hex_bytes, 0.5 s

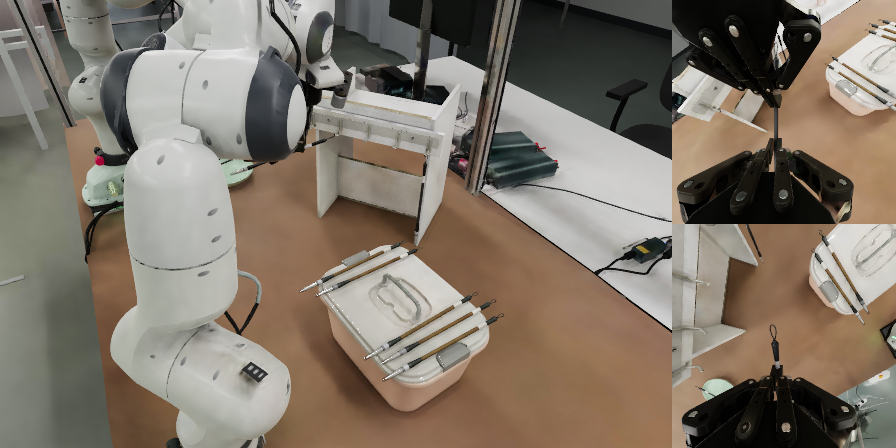R -84 529 963, -12 99 1, -13 0 -99, 6. L -153 562 972, 53 81 26, 2 29 -96, 9. Camera 878, 0 62 79, 100 1 0

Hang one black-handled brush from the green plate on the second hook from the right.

8098058037F5807801FFF8097F67F98107F07FFBE3
